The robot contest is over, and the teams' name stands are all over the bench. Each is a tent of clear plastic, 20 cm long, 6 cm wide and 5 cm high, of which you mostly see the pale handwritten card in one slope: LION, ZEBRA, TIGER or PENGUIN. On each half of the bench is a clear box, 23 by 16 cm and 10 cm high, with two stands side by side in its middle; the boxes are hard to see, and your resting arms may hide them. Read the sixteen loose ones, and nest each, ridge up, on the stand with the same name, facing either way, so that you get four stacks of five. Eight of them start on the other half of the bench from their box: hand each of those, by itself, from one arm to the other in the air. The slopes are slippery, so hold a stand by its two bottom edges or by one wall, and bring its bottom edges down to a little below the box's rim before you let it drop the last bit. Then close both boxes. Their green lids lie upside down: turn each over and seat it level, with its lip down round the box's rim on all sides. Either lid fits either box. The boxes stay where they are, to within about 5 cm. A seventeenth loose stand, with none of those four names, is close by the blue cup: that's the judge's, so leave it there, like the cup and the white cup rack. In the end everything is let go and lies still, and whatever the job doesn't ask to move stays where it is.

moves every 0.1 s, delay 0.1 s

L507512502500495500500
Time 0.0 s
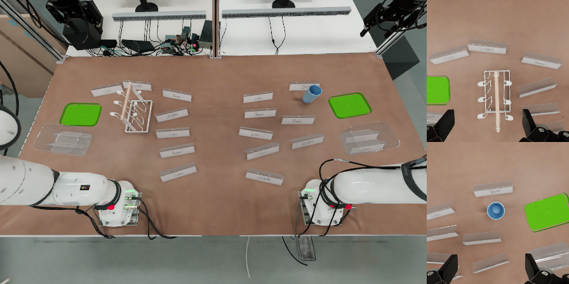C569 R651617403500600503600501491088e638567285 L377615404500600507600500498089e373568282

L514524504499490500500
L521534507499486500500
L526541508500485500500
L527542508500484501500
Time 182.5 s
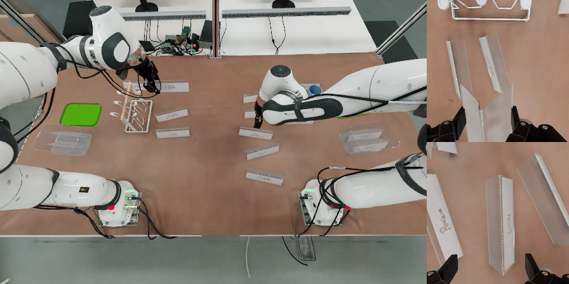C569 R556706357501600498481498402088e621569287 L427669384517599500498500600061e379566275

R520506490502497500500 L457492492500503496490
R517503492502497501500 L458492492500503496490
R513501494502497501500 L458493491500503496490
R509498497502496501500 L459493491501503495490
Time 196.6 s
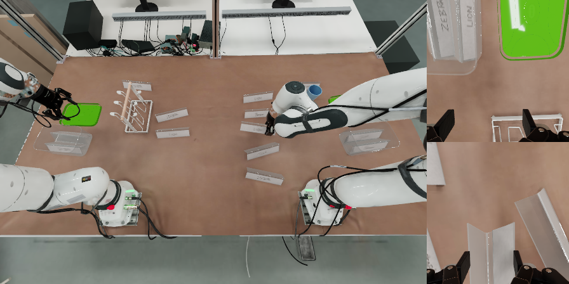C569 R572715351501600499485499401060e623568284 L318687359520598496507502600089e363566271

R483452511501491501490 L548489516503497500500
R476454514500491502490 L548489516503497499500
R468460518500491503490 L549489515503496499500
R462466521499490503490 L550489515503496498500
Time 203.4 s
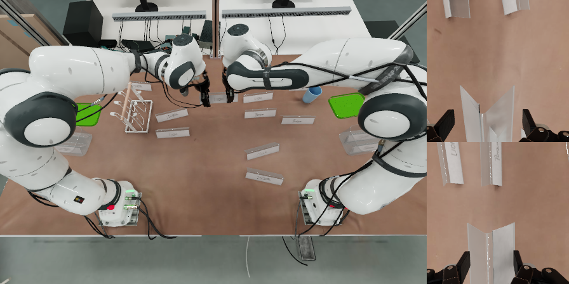C569 R515684381500600499507499400060e606584308 L490687379520598502492500600089e397579300

hold
L499500499500501500460
L499500499500501500460
L499500499500501500460
L499500499500501500460
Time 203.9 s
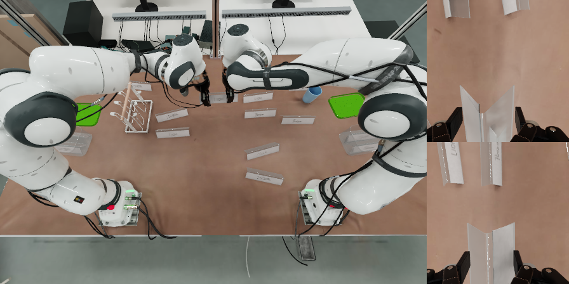C569 R515684381500600500507500400060e606584308 L490687379520598502492500600067e397579300

L499500499500501500460
L499500499500501500460
L499500499500501500460
hold
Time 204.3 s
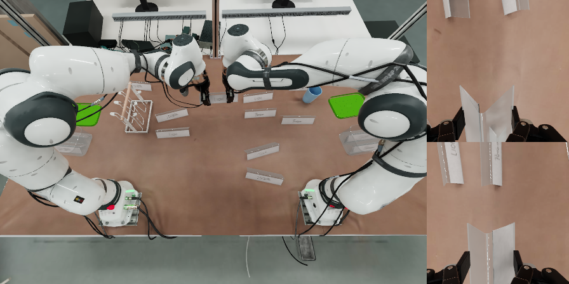C569 R515684381500600500507500400060e606584308 L490687379520598502492500600061e397579300

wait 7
R499500500500500500528
R499500500500500500528
R499500500500500500528
R499500500500500500524
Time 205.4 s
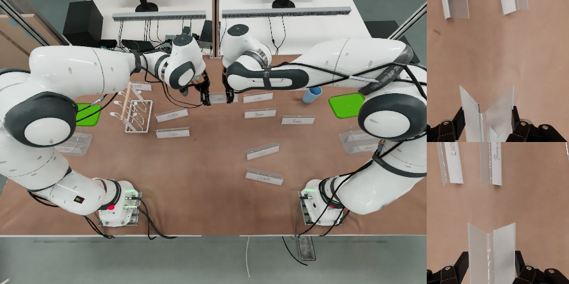C569 R515684381500600499507499400070e606584308 L490687379520598502494500600061e397579300

R501500501500500500512
hold
hold
hold
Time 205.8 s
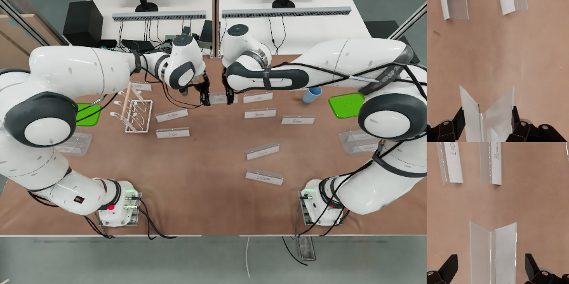C569 R515684381500600499507499400088e606584308 L490687379520598502495499600061e397579300

hold
hold
hold
hold
hold
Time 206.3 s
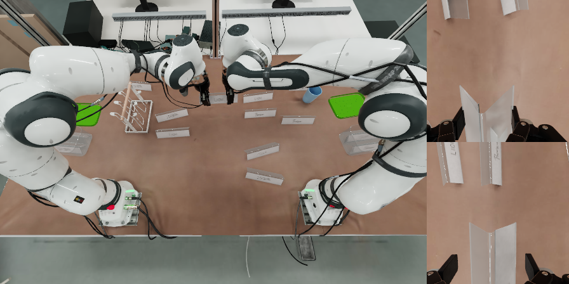C569 R515684381500600499507499400088e606584308 L490687379520598502494500600061e397579300

hold
R507490501
R515480501
R525474504 L485499499
R534470505 L470498498
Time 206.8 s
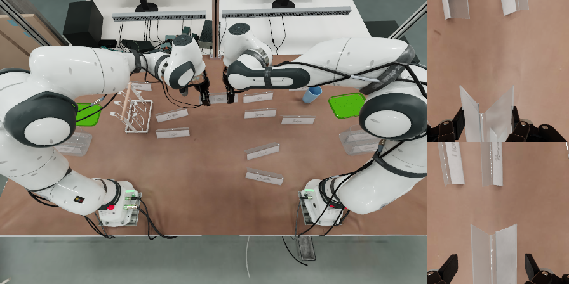C569 R516683382500600500506500400088e607583307 L490687379520598502493500600061e396579299

R539471503 L458498496
R540484503 L453492496
R540497505498498499500 L452486497
R538508506498497499500 L455482497501502498490
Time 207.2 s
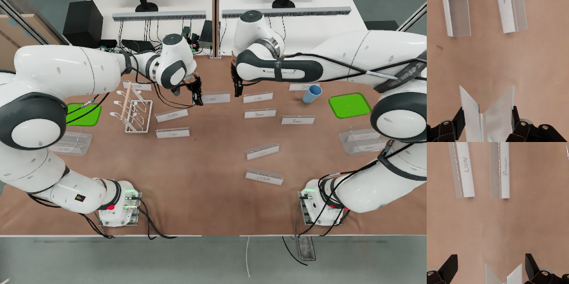C569 R526676387500600502507502400088e611580305 L478687379519598501492501600061e392576296

R535515509498497500500 L459476499501503498490
R532519512498498501500 L461472500500503499490
R529520514 L464469501500504499490
R528521515499498502500 L463469502500504499490
